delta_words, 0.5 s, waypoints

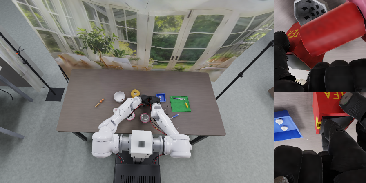R 161 1329 647, -60 70 38, -53 0 -85, 0, tips 25 -137 185, 19 -148 181, -3 -123 118, 10 -123 107, 24 -121 99. L 141 1368 648, 68 68 -27, 12 27 96, 51, tips -34 107 201, -29 172 200, -28 122 116, -12 121 111, 6 120 103. Camera 1408, 2 87 49, 100 -2 0

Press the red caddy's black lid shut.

R right 1 down 7 tipaway 0t500500500 L left 1 away 1 tipaway 0 close 44t500500500i500500500
